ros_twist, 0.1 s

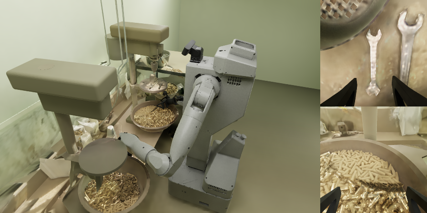R 443 -243 220, 93 0 -37, -1 -100 -2, 90. L 481 308 61, 2 -11 -99, -100 -1 -2, 47. Camera -145 1185 1240, 31 -76 -56, -93 -38 0

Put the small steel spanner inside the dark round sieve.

right_twist: {linear: {x: 0.000, y: 0.000, z: 0.000}, angular: {x: 0.00, y: 0.00, z: 0.00}}
right_gripper: {position: 0.089}
left_twist: {linear: {x: 0.008, y: 0.009, z: -0.013}, angular: {x: 0.01, y: 0.08, z: -0.09}}
left_gripper: {position: 0.048}
